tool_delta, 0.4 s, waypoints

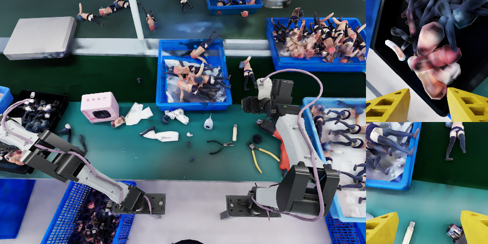R 294 712 476, -12 72 68, 99 1 16, 68. L -674 762 298, -53 85 5, 81 48 33, 39. Camera 890, 0 88 47, 100 1 0

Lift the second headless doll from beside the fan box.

L477559435490483581501
